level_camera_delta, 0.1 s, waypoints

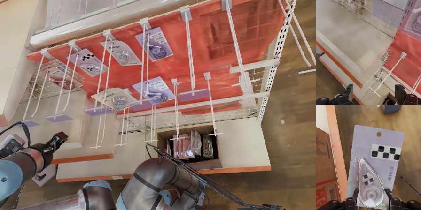R -309 1399 44, 14 98 11, -20 14 -97, 45. L -565 557 169, -36 82 45, 73 -5 68, 74. Camera 1593, -30 86 42, 94 33 0

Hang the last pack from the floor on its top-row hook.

R456394516492456503461 L408497466498481499499
